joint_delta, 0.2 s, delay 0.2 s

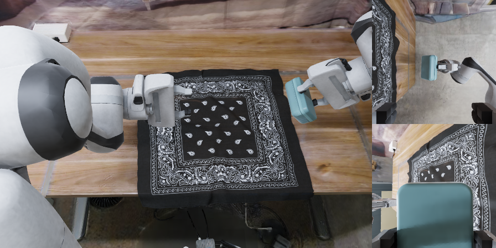R joints 13 15 -32 -125 57 106 -6, 510 -276 207, 3 75 -66, 0 -66 -75, 75. L joints 23 22 -20 -131 -83 96 106, 484 70 221, 0 -100 -2, 0 -2 100, 77. Camera 2 86 881, 53 -1 -85, -2 -100 0

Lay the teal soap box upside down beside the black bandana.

R525566462558308677577493 L499503507502503483501501
